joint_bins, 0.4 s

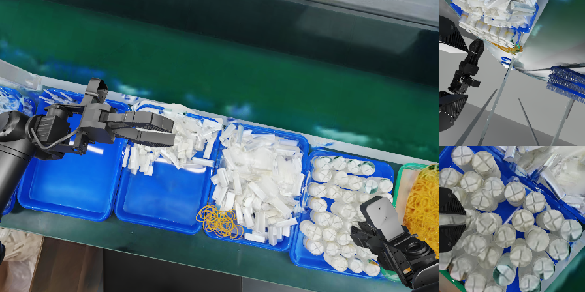R joints 3 -134 45 -120 -89 23 20, 238 -540 153, 1 0 -100, 48 -88 0, 13. L joints -56 20 -58 -43 171 75 26, 473 -85 272, -14 -99 -3, 36 -7 93, 61. Camera 424 -180 920, 3 -1 -100, -1 -100 1

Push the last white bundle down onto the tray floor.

129 130 128 129 130 128 128 22 128 128 128 128 128 128 128 148
